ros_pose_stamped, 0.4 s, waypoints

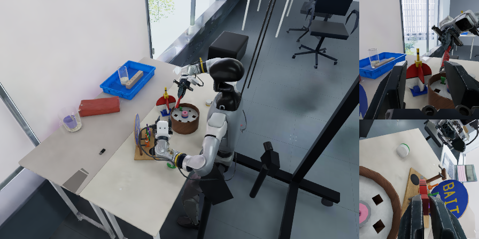R 244 -57 207, -11 91 -39, 61 37 70, 7. L 244 137 230, 36 -91 21, -93 -37 -3, 38. Camera -102 813 966, 26 -66 -70, -93 -38 1
right_pose: {position: {x: 0.2436, y: -0.0573, z: 0.2074}, orientation: {x: -0.244, y: -0.797, z: -0.506, w: 0.221}}
right_gripper: {position: 0.0067}
left_pose: {position: {x: 0.2441, y: 0.1365, z: 0.2305}, orientation: {x: 0.513, y: -0.360, z: 0.650, w: 0.430}}
left_gripper: {position: 0.0384}

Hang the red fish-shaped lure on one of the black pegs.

right_pose: {position: {x: 0.2529, y: -0.0636, z: 0.2146}, orientation: {x: -0.267, y: -0.711, z: -0.609, w: 0.230}}
right_gripper: {position: 0.0000}
left_pose: {position: {x: 0.2525, y: 0.0939, z: 0.2089}, orientation: {x: 0.532, y: -0.362, z: 0.587, w: 0.491}}
left_gripper: {position: 0.0387}
